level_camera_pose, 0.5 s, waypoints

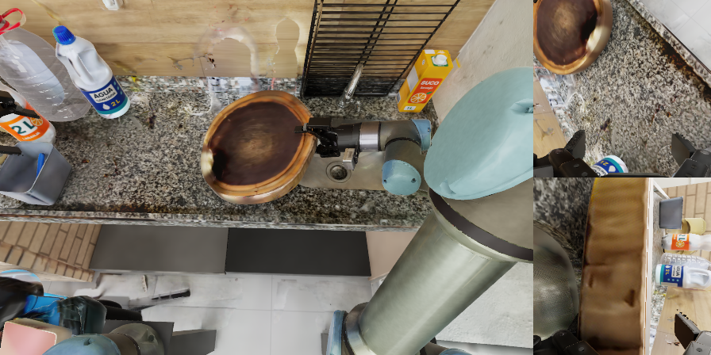R 88 659 465, -89 39 24, -38 -92 8, 88. L -509 473 354, 41 83 38, -56 56 -61, 87. Camera 745, -1 89 46, 100 1 0
R522665366411539524462408508088 L373618339541583538444556439087

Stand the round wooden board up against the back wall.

R516652354410539520463408510087 L373618339541583538444556439088
